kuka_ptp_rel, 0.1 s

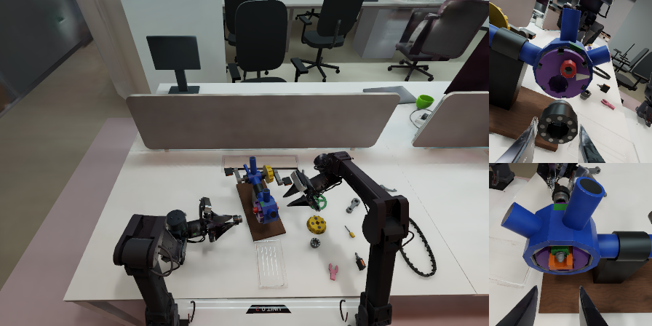R joints 12 117 103 -80 -58 -98, 353 -90 171, -21 83 -52, 97 26 1, 35. L joints -3 100 22 75 71 -20, 294 112 134, 27 -96 -5, -86 -26 44, 34. Camera -120 72 890, 67 0 -74, -1 -100 0

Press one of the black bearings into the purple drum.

R: GRIP(35.5)
L: PTP_REL {A1 -1.61, A2 2.39, A3 1.06, A4 1.99, A5 -1.42, A6 -1.11}
L: GRIP(0.0)
